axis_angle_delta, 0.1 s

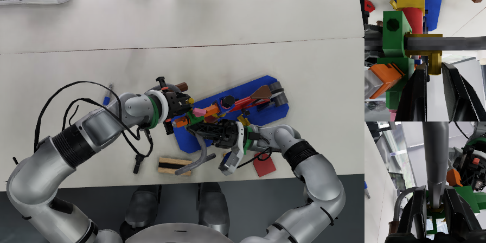R 259 -20 193, 10 97 22, 9 -23 97, 13. L 314 -9 217, 29 -65 -71, 92 39 1, 12. Camera 176 -7 862, 15 2 -99, 3 -100 -1

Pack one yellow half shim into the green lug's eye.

right position: -0.1 0.1 0.0; rotation: 0.01 0.06 1.00 0.4; gripper: 2.7
left position: 0.0 0.0 0.0; rotation: -0.71 -0.63 0.31 0.1; gripper: 0.0
